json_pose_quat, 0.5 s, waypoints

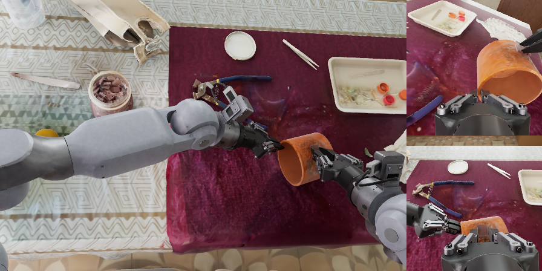R 411 -390 131, 67 7 -74, 10 -100 0, 20. L 452 -342 36, 2 -83 -56, -92 -24 31, 7. Camera 161 -6 886, 35 -15 -93, -4 -99 14
{"right": {"position": [0.411, -0.390, 0.131], "rotation": [0.019, -0.932, -0.044, -0.360], "gripper": 0.020}, "left": {"position": [0.452, -0.342, 0.036], "rotation": [0.386, 0.739, -0.483, 0.269], "gripper": 0.007}}

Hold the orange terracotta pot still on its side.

{"right": {"position": [0.410, -0.392, 0.122], "rotation": [0.018, -0.932, -0.044, -0.359], "gripper": 0.015}, "left": {"rotation": [0.385, 0.739, -0.485, 0.265], "gripper": 0.004}}
